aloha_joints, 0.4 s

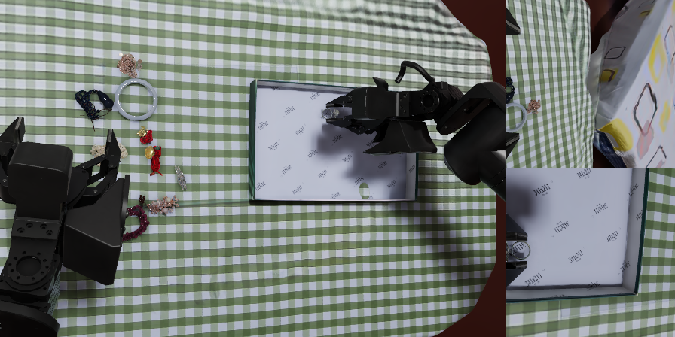R joints -45 -55 78 -90 -13 17 48, 430 -228 40, 5 41 -91, 100 3 7, 20. L joints 21 11 15 -160 32 86 8, 368 235 230, 80 -11 -59, -13 -99 2, 93. Camera 300 204 867, 3 -31 -95, 0 -95 31
[0.369, 0.187, 0.265, -2.787, 0.556, 1.504, 0.140, 0.89, -0.793, -0.963, 1.363, -1.568, -0.228, 0.294, 0.836, 0.19]

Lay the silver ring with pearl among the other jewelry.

[0.275, 0.224, 0.432, -2.669, 1.095, 1.559, 0.513, 0.57, -0.832, -1.053, 1.307, -1.799, -0.322, 0.471, 0.822, 0.07]
